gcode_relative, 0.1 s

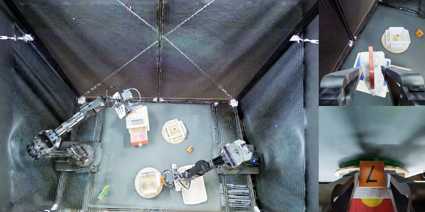R -137 -46 39, -11 76 -64, -99 -15 0, 38. L 240 161 283, 25 -59 -76, -93 -38 -1, 33. Camera -224 9 1256, 44 -1 -90, 1 -100 2

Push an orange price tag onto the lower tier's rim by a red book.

T1 G91 G1 X0.1 Y0.3 Z-0.4 A0.2 B0.0 C0.0 S52.4
T2 G91 G1 X0.0 Y0.0 Z0.0 A0.0 B0.0 C0.0 S33.8
